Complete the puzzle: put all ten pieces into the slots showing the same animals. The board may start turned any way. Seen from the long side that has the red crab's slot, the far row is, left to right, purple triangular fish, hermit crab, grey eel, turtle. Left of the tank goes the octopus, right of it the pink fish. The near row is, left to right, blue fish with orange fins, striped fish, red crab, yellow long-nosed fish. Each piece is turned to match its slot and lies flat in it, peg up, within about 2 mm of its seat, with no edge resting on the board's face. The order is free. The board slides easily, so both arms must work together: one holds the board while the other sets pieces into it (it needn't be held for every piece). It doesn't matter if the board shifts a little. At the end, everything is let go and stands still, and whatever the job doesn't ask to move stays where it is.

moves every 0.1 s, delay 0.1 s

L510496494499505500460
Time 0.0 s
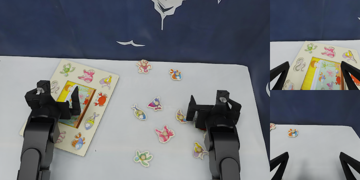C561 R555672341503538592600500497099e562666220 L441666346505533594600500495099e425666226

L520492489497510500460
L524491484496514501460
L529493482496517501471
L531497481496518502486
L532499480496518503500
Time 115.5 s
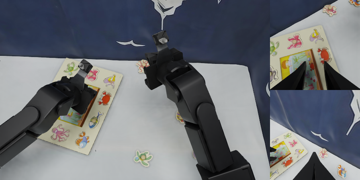C561 R506635354454540580587500550000e566659262 L465669345536575556582504443034e385636271

R512459486509505505500 L512497504501510500500
R515453484511506506500 L514496505501511500500
R508463487509503505500 L507496507501506500500e503499507
R508465487508503504500 L511497506501508500500e505499509
R512463486508505504500 L521497503501514498500
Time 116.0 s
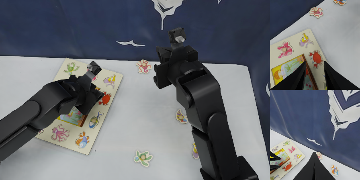C561 R512624350460532585590500543000e566660260 L471669343545575549570504429034e386635274

R508466488508503504500 L528493506501516497500
R500477491506500503500 L529494506501517499500
R497486494504499503500 L530496505500517498500
R497487495504499503500 L529497504500517498500
R497487495503499502500 L528497505500517499500
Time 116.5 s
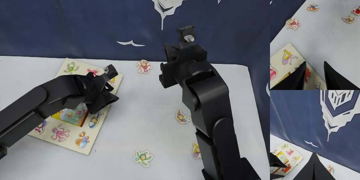C561 R515618348463529588592499539000e566660260 L484668340561573531544502410034e390632282

R498488495503499502500 L529497505500517499500
R498489496503499502500 L529496506500516498500
R499493497 L529497505500516498500
R498496498 L528498505500517499500
R498498499 L529498505500517499500
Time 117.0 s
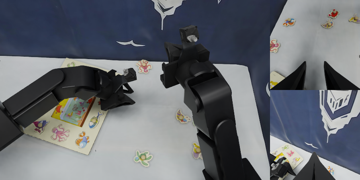C561 R516616347462526589592499539000e566660260 L499668337570571505507501400034e400627295

R498499500 L529497506500516499500
L528498506500516499500
L528500506500517500500
L528501506500516501500
L530504506500512500500e542493519
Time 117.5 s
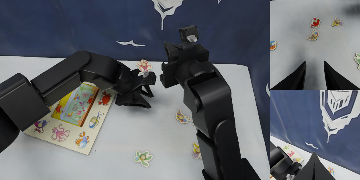C561 R516616347462526589592500539000e566660260 L511668334571569482476500403034e414623305

L528506505500508500500e537498513
L525504503499505500500
L515501505
L512499507
L510502505
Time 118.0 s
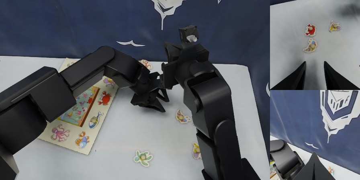C561 R515616347462526589592500539000e565660260 L521672333567569473464499407034e428622310

L512503501
L512503499
L509503500
L508504499
L509505499
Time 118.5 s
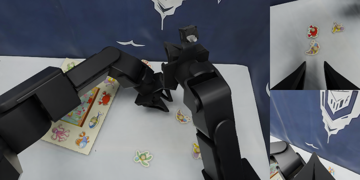C561 R515616347462526589592500539000e565660260 L524673333568569474464500407034e430622310

L510506497
L510505497
L507504498
L505502500
L504501501
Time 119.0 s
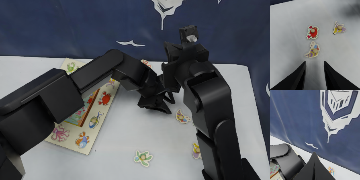C561 R515616347462526589592500539000e565660260 L526675332568569474464500407034e432623310

L504500500
L504500500
L504500500
L502500501
hold
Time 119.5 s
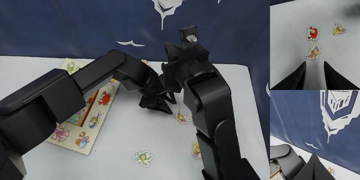C561 R515616347462526589592500539000e565660260 L527675332568569474464500407034e433623310

hold
hold
L505504498
L510508496
L512510493
L510510492
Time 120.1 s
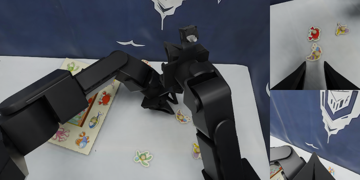C561 R515616347462526589592500539000e565660260 L530677332568569474464501407034e435624310

L505509495
L504507496
L505507496
L506507495
L506507495
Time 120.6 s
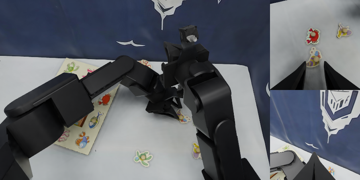C561 R515616347462526589592500539000e565660260 L533680330568569474464500407034e438625309

L505506496
L503504497
L501503497
L500502498
L500502498
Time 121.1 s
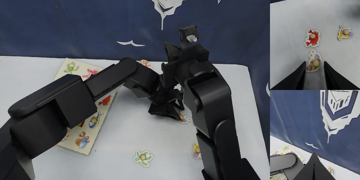C561 R515616347462526589592500539000e565660260 L534681329568569474464500407034e440626309

L500502498
L499502498
L500502498
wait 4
L502501499
L505503499
L506503498
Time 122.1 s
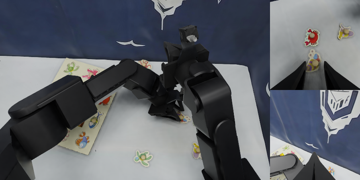C561 R515616347462526589592500539000e565660260 L534682329567569474464500407034e440626309

L505505498
L503507498
L501507499
L501504499
L501502500
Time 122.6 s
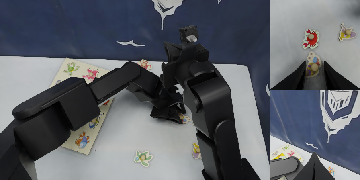C561 R515616347462526589592500539000e565660260 L536684328567569474464500407034e442627308

hold
L501501500499501500466
L501500500499501500466
L500500502500500500481
L500499503500499500489
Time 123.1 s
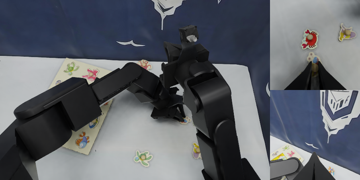C561 R515616347462526589592500539000e565660260 L536684328567569473463499407011e442627308

L499499502500500500489
L499499502500500500489
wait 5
L499492501
L500484501
L488478501502496498490
L474475502503492497490
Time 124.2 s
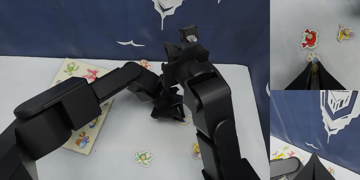C561 R515616347462526589592500539000e565660260 L535681328566571475466498406011e439628307

L476483499501494496490
L477493493501492497490
L479489493502487497490
L480487492502492496490
L475491494501490497490
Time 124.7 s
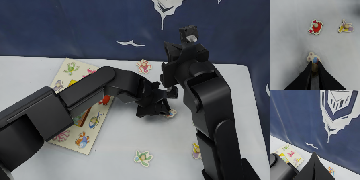C561 R515616347462526589592500539000e565660260 L522678330569571489483502402011e423632302

L474488498502485497490
L479489492502492496490
L475493493502491497490
L473489498503486497490
L476491494503491498490
